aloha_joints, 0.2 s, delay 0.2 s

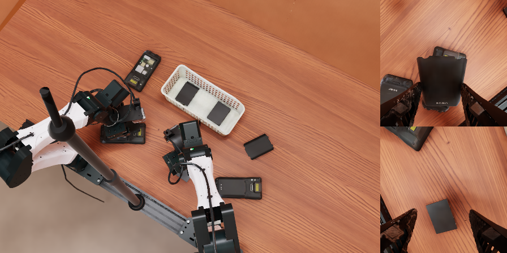R joints 43 84 45 -37 -14 -21, 181 -27 73, 3 34 -94, 91 -40 -12, 72. L joints -14 59 33 -50 10 29, 173 176 80, 18 -23 -96, -70 -71 4, 59. Camera -54 -205 1394, 24 15 -96, 52 -85 0
[-0.244, 1.037, 0.568, -0.876, 0.172, 0.510, 0.61, 0.752, 1.460, 0.790, -0.639, -0.244, -0.361, 0.75]

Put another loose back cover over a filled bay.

[-0.290, 1.178, 0.586, -0.940, 0.008, 0.709, 0.54, 0.874, 1.629, 0.918, -0.777, -0.061, -0.540, 0.75]
